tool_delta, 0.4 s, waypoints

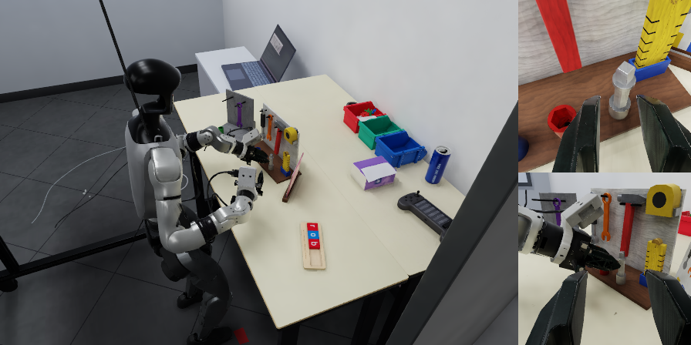R -15 783 940, 21 -5 98, 98 0 -21, 40. L 25 856 1109, 87 48 14, 16 0 -99, 26. Camera 913, 0 64 77, 100 0 0

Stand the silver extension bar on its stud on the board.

R500500500500500500501 L498451429500528498508
